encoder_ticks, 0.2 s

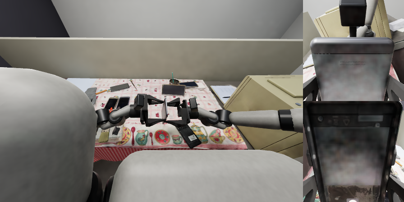R joints -50 65 -86 -110 26 -50 -23, 333 -5 167, 0 100 -1, 94 1 35, 75. L joints -50 71 -85 -117 27 -50 -24, 323 12 194, 0 -100 1, -94 -1 -35, 75. Torso joints 600. Base. Camera 63 61 508, 71 0 -70, 0 -100 0
1481,2786,1068,792,2347,1479,1790,75,1480,2854,1081,718,2359,1485,1776,75,600,0,0,2048

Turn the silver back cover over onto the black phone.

1481,2785,1068,792,2347,1479,1790,86,1480,2854,1081,718,2359,1484,1776,34,600,0,0,2048
